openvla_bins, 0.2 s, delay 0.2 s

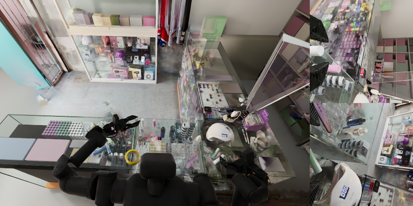R 457 326 947, -26 -21 94, 94 -28 19, 95. L -133 131 1160, 82 -27 50, 54 64 -55, 39. Camera 1114, 0 -64 -77

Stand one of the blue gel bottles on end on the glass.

128 128 128 128 128 128 255 127 129 127 129 128 131 107
